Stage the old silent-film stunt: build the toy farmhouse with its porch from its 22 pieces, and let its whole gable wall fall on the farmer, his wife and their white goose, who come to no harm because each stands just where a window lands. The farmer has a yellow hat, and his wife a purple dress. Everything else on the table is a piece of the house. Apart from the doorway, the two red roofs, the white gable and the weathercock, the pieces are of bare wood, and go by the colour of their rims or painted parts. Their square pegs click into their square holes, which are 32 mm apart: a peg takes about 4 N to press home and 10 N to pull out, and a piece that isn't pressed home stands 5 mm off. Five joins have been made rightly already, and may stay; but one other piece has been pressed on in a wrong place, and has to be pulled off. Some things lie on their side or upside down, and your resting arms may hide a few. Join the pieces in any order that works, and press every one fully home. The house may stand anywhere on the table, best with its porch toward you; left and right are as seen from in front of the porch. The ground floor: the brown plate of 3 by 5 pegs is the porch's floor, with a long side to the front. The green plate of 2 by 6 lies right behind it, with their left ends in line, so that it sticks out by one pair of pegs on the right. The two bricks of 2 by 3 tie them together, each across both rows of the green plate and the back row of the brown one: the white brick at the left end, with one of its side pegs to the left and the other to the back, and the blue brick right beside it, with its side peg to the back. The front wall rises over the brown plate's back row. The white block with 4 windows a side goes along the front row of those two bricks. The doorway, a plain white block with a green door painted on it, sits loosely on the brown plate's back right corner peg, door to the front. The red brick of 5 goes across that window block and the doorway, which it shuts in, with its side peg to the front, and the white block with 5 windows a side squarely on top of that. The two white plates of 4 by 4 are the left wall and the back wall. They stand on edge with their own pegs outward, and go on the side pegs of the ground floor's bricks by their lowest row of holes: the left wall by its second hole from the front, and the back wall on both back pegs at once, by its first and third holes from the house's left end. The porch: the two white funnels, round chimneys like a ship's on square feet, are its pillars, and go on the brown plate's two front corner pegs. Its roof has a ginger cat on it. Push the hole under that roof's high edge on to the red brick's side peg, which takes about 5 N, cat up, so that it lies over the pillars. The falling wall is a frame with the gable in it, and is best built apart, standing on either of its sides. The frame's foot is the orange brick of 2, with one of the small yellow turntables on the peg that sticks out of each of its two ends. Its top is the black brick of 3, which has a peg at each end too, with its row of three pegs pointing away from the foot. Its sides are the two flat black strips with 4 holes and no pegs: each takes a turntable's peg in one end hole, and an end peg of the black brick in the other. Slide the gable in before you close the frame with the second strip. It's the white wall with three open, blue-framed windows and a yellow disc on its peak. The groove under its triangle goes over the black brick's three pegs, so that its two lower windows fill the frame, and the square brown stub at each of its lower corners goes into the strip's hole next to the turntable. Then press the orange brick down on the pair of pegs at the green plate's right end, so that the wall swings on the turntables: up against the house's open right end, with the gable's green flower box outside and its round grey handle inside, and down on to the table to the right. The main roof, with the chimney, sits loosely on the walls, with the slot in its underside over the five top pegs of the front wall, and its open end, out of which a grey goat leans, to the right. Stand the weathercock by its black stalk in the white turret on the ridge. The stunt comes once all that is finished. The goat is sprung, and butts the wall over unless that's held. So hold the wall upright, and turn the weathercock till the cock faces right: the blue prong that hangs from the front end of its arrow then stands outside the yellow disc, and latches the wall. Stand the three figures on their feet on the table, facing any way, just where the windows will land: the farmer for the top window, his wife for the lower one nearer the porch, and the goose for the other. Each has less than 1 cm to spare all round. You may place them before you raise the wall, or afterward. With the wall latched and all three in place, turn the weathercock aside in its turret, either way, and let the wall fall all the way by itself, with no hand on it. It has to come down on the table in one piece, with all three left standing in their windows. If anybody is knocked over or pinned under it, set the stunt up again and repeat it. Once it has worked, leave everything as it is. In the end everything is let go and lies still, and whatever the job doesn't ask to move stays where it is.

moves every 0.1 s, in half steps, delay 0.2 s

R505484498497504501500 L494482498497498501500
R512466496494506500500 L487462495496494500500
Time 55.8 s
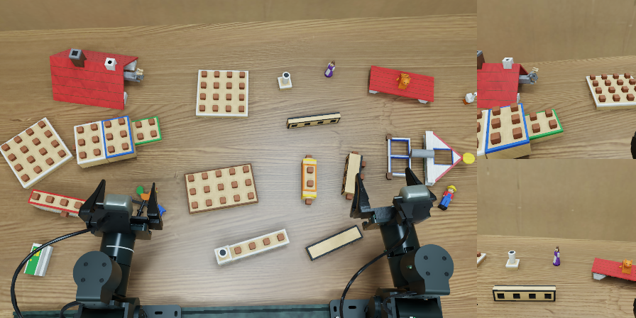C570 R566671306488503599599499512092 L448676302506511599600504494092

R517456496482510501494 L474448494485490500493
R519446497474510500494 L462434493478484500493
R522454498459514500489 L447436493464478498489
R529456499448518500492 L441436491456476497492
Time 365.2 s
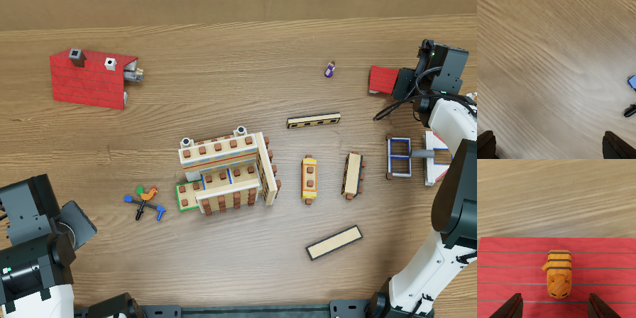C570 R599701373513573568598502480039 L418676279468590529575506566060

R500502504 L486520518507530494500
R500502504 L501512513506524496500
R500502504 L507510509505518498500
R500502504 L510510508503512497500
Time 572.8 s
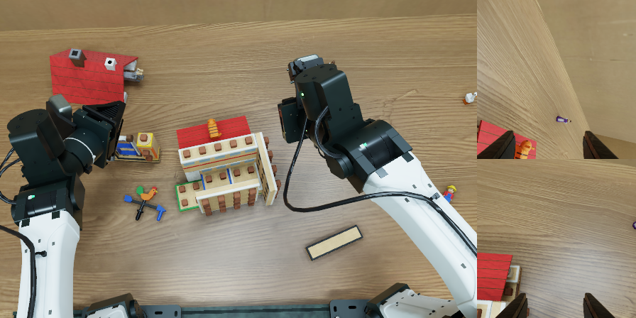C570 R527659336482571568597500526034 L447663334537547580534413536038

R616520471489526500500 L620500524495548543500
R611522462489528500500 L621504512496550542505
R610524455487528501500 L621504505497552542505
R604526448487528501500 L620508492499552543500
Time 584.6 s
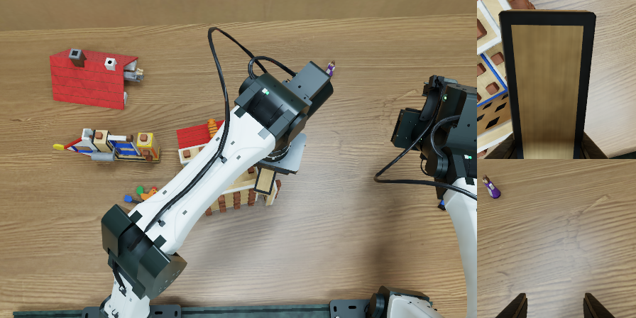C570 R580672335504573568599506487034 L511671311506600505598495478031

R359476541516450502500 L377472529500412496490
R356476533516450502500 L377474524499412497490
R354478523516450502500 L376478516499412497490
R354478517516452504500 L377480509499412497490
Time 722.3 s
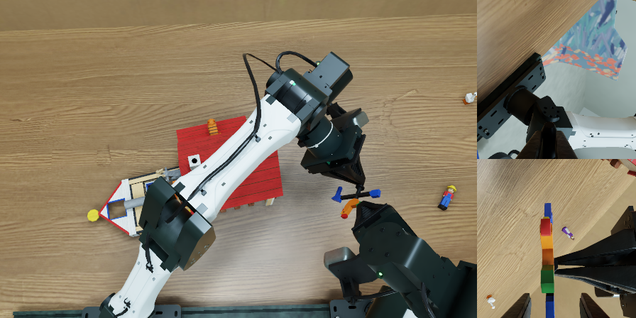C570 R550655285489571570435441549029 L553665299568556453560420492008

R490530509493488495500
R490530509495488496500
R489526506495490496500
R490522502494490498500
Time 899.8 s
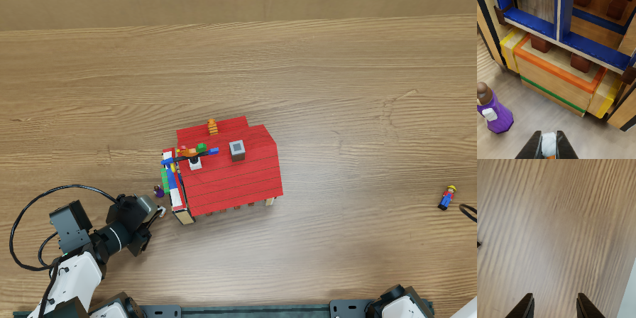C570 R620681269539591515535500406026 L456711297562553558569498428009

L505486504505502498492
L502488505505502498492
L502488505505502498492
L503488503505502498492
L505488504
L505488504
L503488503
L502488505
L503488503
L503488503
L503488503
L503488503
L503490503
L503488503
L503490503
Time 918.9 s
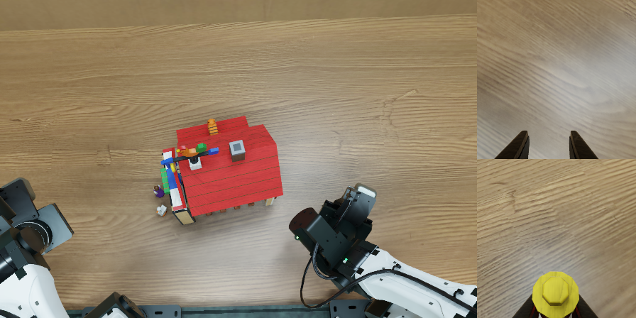C570 R559708302535555576590502457020 L411681283478591536584499553023

R520522489502506490490
R519514491500506489490
R517512490500504489490
R516510492499504491490
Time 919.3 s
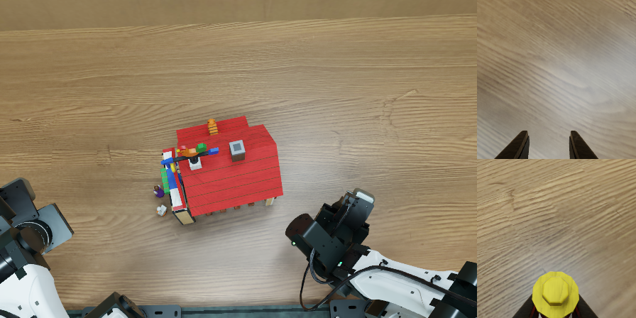C570 R559710302536552577589504455020 L411681283478591536584499553023

R516510492499504491490
R516510492499504491490
R516510492499502491490
R516510492498502490490
R517510490498502490490
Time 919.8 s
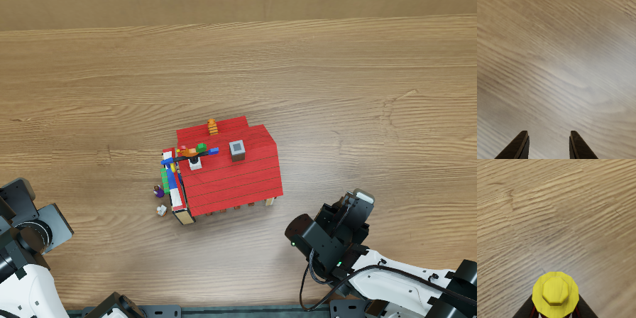C570 R559710302536552577589505455020 L411681283478591536584499553023

R517510490498502488490
R517510490498502490490
R517510490498502490490
R517510490498502488490
R516510492498502490490
R517510490498502490490
R517510490498502488490
R517510490498502488490
R517510490498502490490
R517510490498502490490
R517510490498502490490
R516510492498502490490
R517510490498502490490
R514508493498502490490
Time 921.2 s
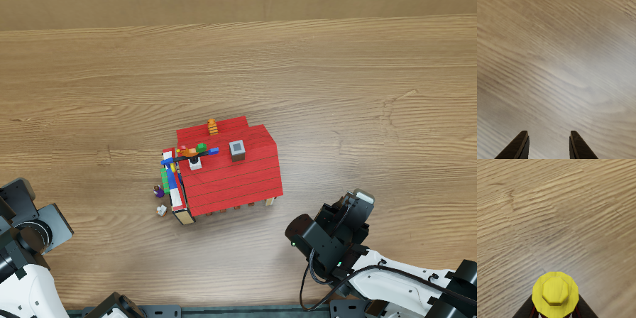C570 R559710302536552577589505455020 L411681283478591536584499553023

R513508495499502491490
R513508495499502491490
R513508495499502491490
R513506495499502491490
R513506495499502491490
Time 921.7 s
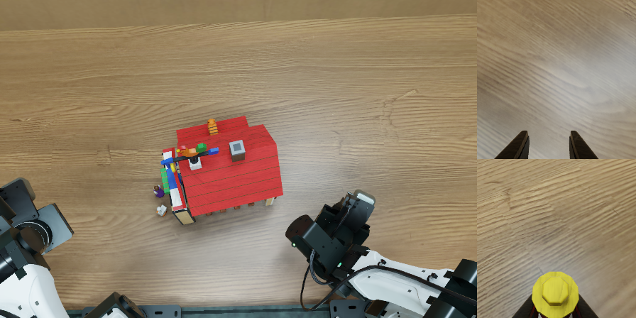C570 R559711301537552577589504455021 L411681283478591536584499553023

R513506495499502491490
R511508494499502491490
R511508494499502493490
R511508494499502493490
R511506494499502493490
R510506496499502493490
R510506496499502493490
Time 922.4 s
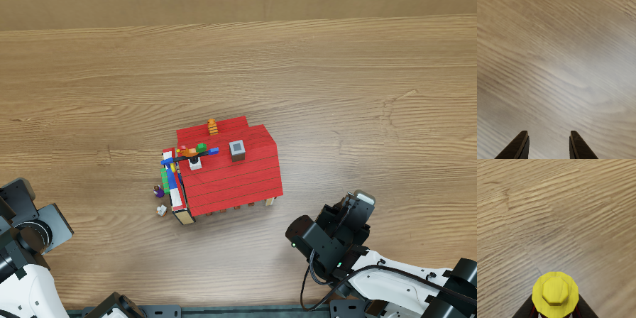C570 R560711301537552577589503455021 L411681283478591536584499553023

R511506494499502493490
R510506496499502493490
R510506496499502493490
R510506496499502493490
R511506494499502493490
R510506496499502493490
R510506496499502493490
R509506495498502495490
R509504495
R508504497
R508504497
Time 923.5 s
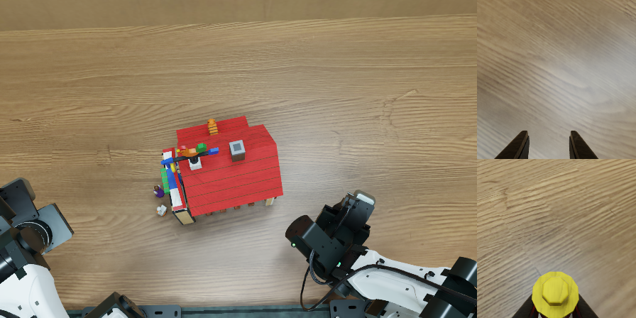C570 R560711301538552577589502455021 L411681283478591536584499554023

R508504497
R508504497
R508504497
R508504497
R508504497
R505502498
R505500498
R503500499
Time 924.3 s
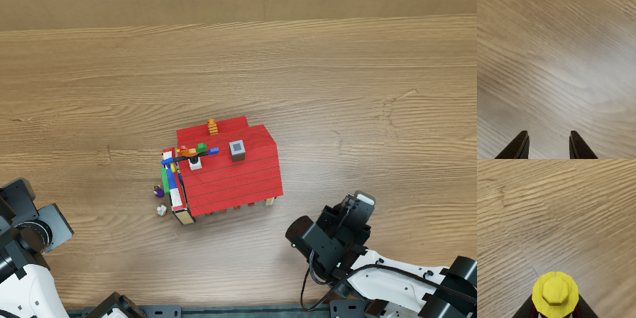C570 R560712301538552576589501455021 L411681283478591536584499554023

hold
R504506502497500501490
R505512504495500502490
R503512503493500501490
R499516502492498499490
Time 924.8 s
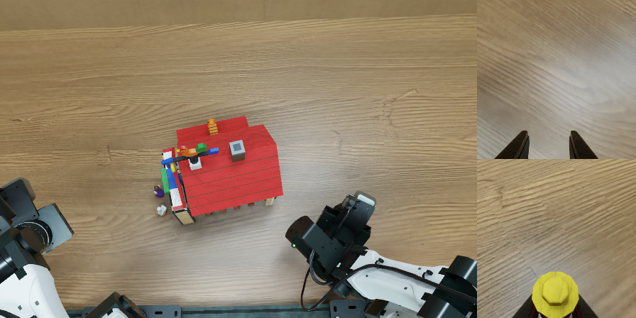C570 R561712301539551577589502454020 L411681283478591536584499554023

R496518500494496500490
R495514502
R498510499
R498508499
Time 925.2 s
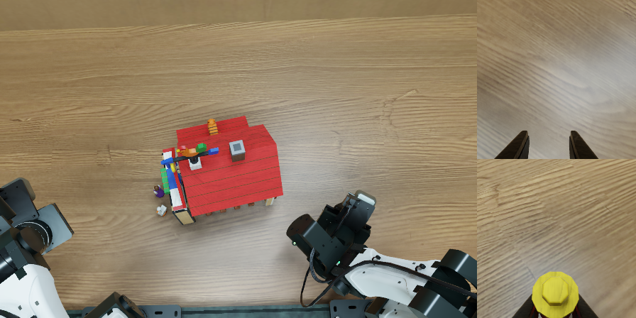C570 R561713301539552576588501453021 L411681283478591536584499554023

R497506501
R497506501
R497506501
R497506501
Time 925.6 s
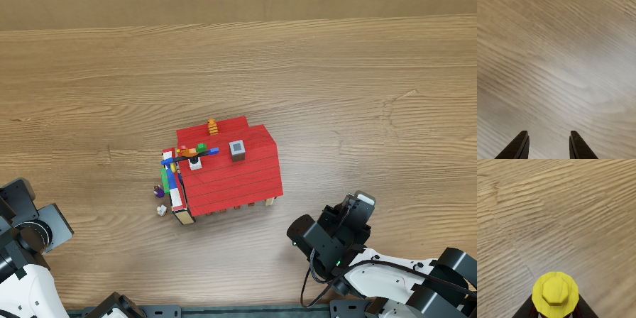C570 R561713301539552576589500454021 L411681283478591536584499554023

R498506499
R496506498
R496506500
R496506500
R496506500
R496506500
R496506500
R496506500
R496506500
R496506500
R496506500
R496506498
R496506498
R496506498
R496506498
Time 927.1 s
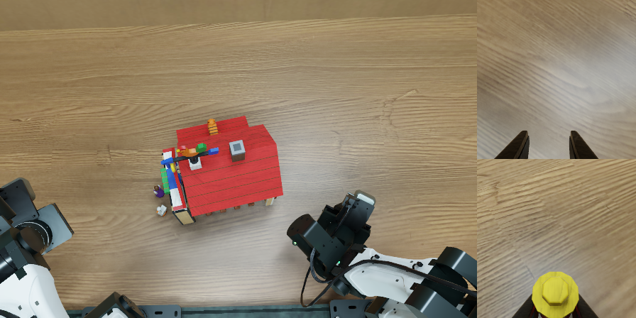C570 R561714301539552576589500454021 L411681283478591536584499554023

R496506498
R496506498
R496504498
R498504499497500503516
R498504499497500503516
R498502499499500502513
R501494503
R505490504505502498500
R505488504506502496500
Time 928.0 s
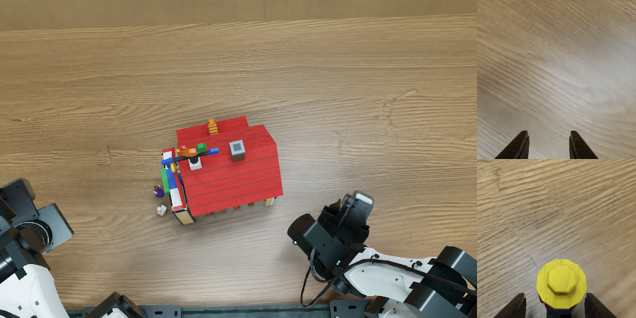C570 R560716301537556574589501455035 L411681283478591536584499554023

R505486504508504497500
R505486504508504497500
R505486504508504497500
R505486504508504497500
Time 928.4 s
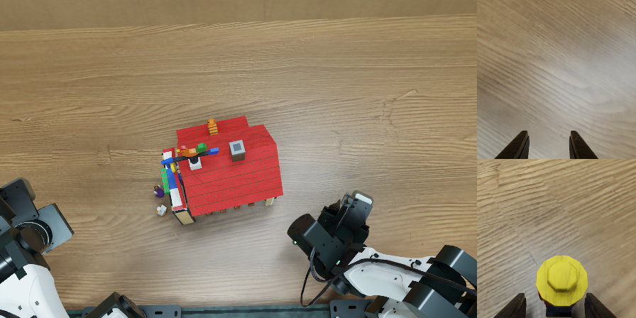C570 R560716301536557574590500456035 L411681283478591536584499554023

R505486504508504497500
R505484504508504497500
R505484504508504497500
R504484506510504498500
R504484506510504498500
R504484506510504498500
R504484506510504498500
R504484506510504498500
R504484506510504498500
R504484506510504498500
R504484506510504498500
R504486506507504499500
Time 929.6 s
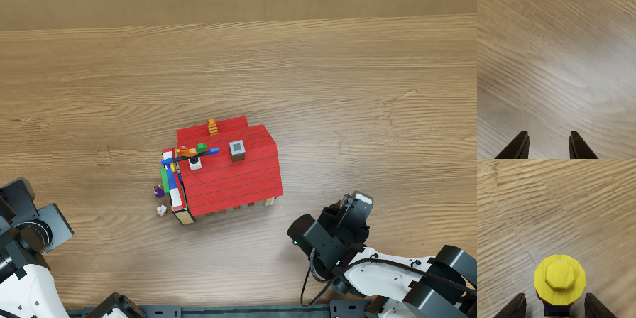C570 R561716301537557574590499456035 L411681283478591536584499554023

R502490505506502500500
R498492504
R499494502
R502496501
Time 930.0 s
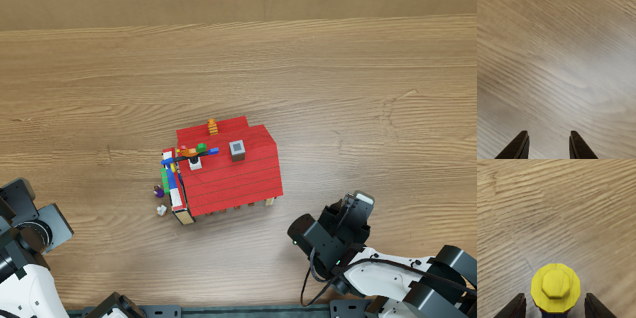C570 R561715301538554575589499455035 L411681283478591536584499554023

R502496501
R485476505507500505500 L502468501504498506500
R472458510511500511500 L505438504510498513500
R463448500514502514500 L512412507514502514500
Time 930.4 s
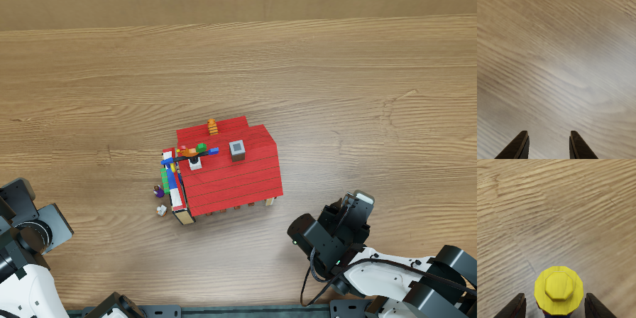C570 R561715301538554575589500455035 L411681282478591536584499554023

R460446486512502514500 L521400513514504512500
R467436471510504513500 L535392510514510508500
R469418472513506516500 L544382508514512508500
R482410486512514524500 L549382507513514505500
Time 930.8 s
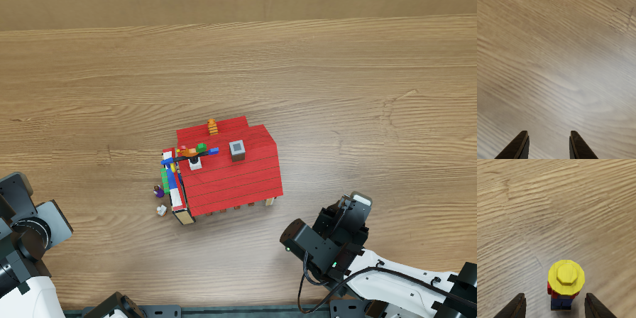C570 R558709298539554574590496456035 L414670283475588541586501551023

R500412496504520526500 L549388507510512502500
R532426502492526520500 L550396504509514499500
R554442505479530515500 L554400505511514500500
R584468502466536514500 L561414521510518498500
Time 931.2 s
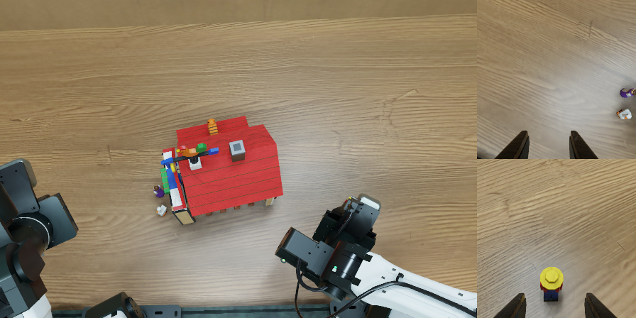C570 R559695294542555572587498451035 L424651283478585548591500542023

R600488500455536514500 L563424535508520497500
R609494489452534521500 L569448557500522494505
R608494480452528526500 L577464575497524492505
R602486469461520531500 L589478578495524491506
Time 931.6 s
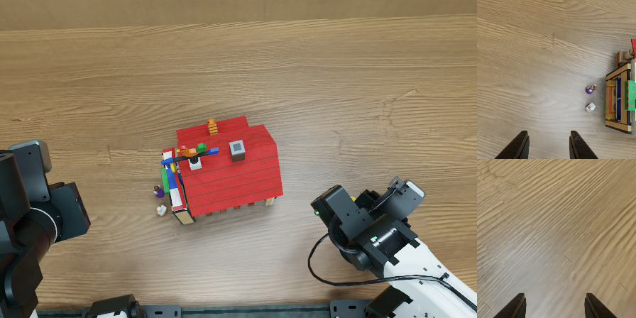C570 R577689295556567549568496427035 L436637287488582555596497526024

R595482464470514535500 L597484575494524493500
R588472455483508536500 L606486568497522492500
R584466450492502534500 L613482562501520492500
R574458447502498527500 L618486549500520494505
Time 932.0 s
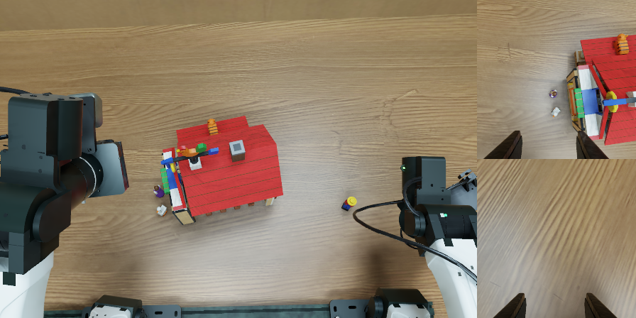C570 R599687288555581520546490412035 L452634301502586552599493508031

R566452445509494521500 L623492543500520496505
R551452452511490515500 L624498530498520495505
R540454462513486510500 L626502520498518495500
R525472482511484511500 L628504510498518495500
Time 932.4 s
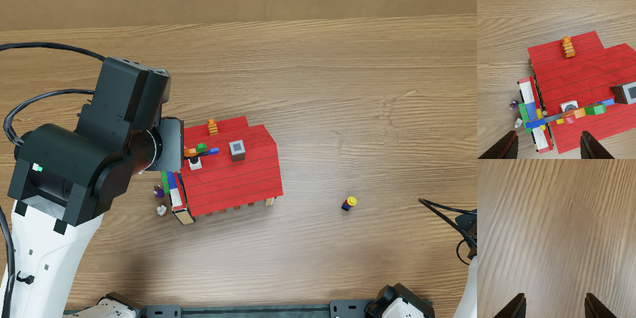C570 R616681275547588511532495405035 L473634308513586549599490491036

R515488495508482512500 L628508504499516497500
R500508506504484512500 L625518502498514499500
R490520509501490509500 L622528503498512499500
R489516511501492507500 L615544509497510501500
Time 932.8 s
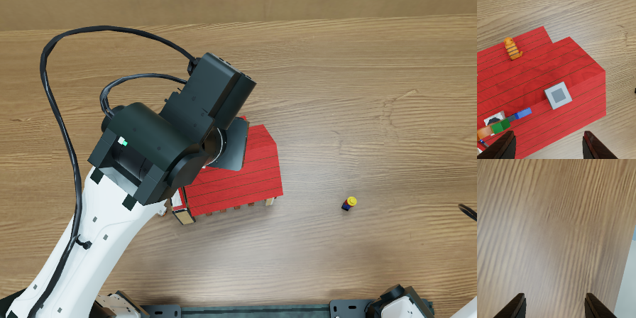C570 R622678268544589513531499405035 L493636309520587544597488479038

R488512508504494506500 L612556512496508505500
R490508509505494504500 L608568512493508506500
R490508509505494504500 L607576514495506507500
R492506510505494504500 L601582508495506507500
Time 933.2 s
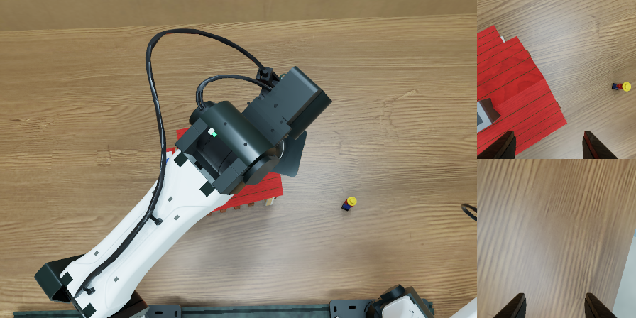C570 R622680268541590512533498405035 L515645309523589539595489470038

R492506510505494504500 L600584500495506507500
R491506511505494504500 L596590494496508509500
R491506511505494504500 L595594490496508509500
R492506510505494504500 L591596484496506509500
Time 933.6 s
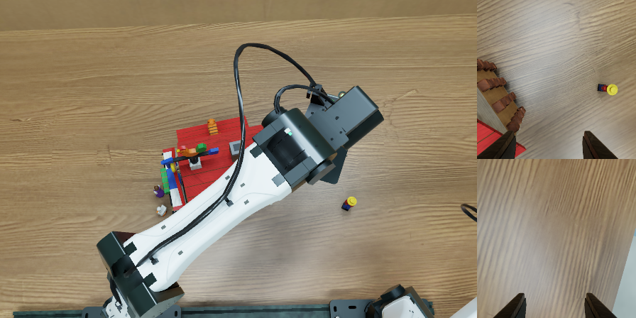C570 R622680268541590512533498405035 L530657309522591534593491466038

R492506510505494504500 L588598481497506507500
R492504510505494504500 L584600475497506507500
R491506511505494504500 L580602470499506508500
R491504511505494504500 L571602471499506508500
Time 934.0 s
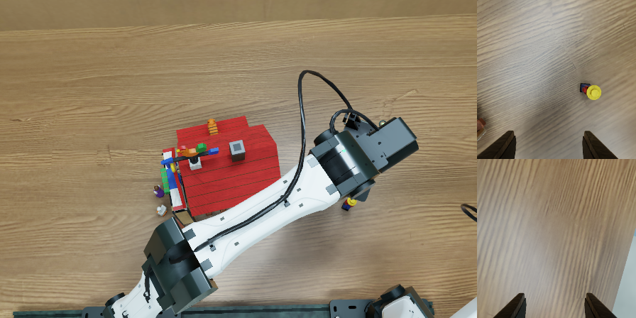C570 R622680268541590512533498405035 L545674306519594529592494460038

R492506510505494504500 L563598474499506508500
R492506510505494504500 L534594480497502512500
R492504510505494504500 L516594483496502514500
R491506511505494504500 L510568487496500509500
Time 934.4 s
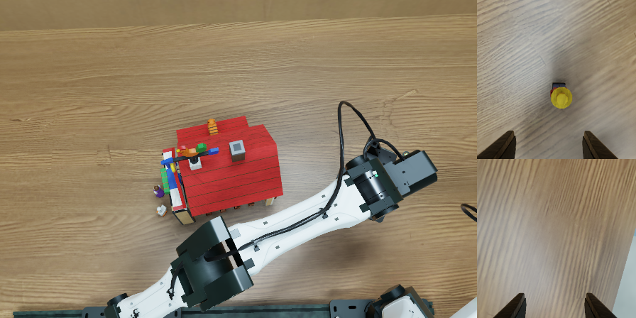C570 R622680268541590512533498405035 L558693300516595525589497455038

R491504511505494504500 L504552486492502508500
R492506510505494504500 L499538497495502507500
R492506510505494504500 L495530507496502505500
R492506510505494504500 L496528505
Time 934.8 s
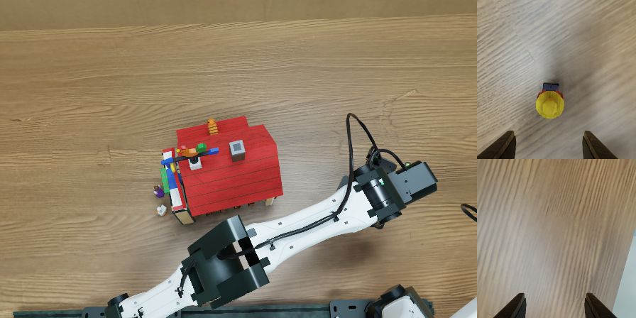C570 R622680268541590512533498405035 L559700298514596524589498455038

R492506510505494504500 L496528498496504505500
R491506511505494504500 L496528498498504506500
R492504510503494503500 L496526498498504506500
R495502507 L496524500498502506500
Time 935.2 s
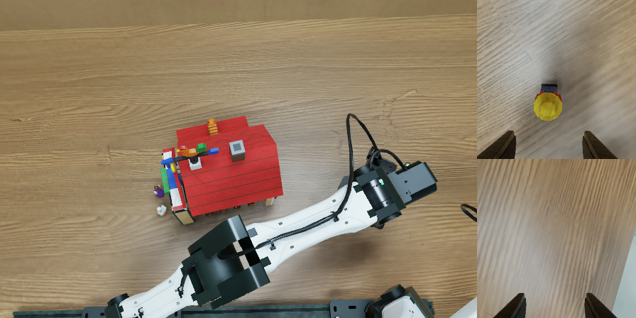C570 R622680268541590512533498406035 L560700298514596524589498455038

R496502505 L496522498498502506500
R496502505 L496522498498502506500
R496502505 L496522500498502506500
R496502505 L496522500498502506500
R496502505 L496522498498502506500
R496502505 L496522498498502506500
R497500503 L496522498498502506500
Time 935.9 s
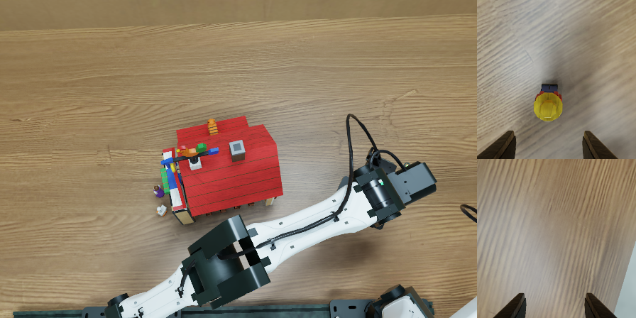C570 R621681268540591514534499406035 L560701298514596524589498455038

L496522498498502506500
L496522500498502506500
L496522500498502506500
L498518499
